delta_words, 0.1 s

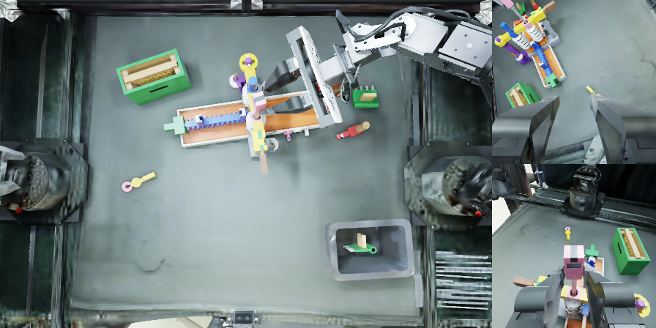R 24 480 134, -81 52 -28, -33 0 95, 20. L -315 397 21, 68 73 -1, -30 27 -92, 32. Camera 717, 0 100 7, 100 0 0

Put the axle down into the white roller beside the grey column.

R down 8 tipaway 0 close 4 L right 0 open 1
